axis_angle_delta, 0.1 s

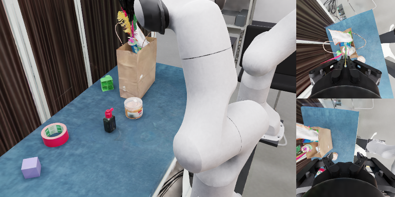R 347 -280 390, 0 1 -100, -99 -11 0, 85. L 559 -226 401, 13 -17 -98, -96 24 -17, 3. Camera -86 735 764, 42 -71 -57, -87 -49 -2

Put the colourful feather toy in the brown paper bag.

right position: 0.0 0.0 0.0; gripper: 8.5
left position: 0.8 -0.3 -4.9; rotation: 0.80 -0.53 -0.29 2.2; gripper: 0.0
